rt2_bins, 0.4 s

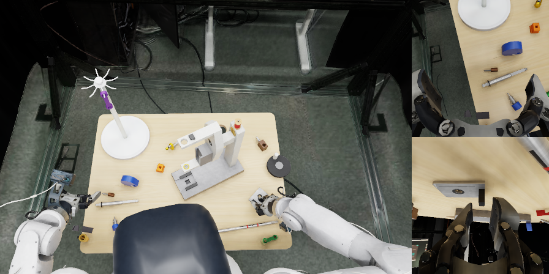R 336 -277 38, 35 36 -86, -72 69 -1, 24. L 356 351 187, 79 -19 -59, -24 -97 0, 126. Camera 17 -44 1255, 44 -3 -90, -1 -100 2

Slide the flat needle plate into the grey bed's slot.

0 131 131 121 128 128 128 208 128 128 128 128 128 128 0
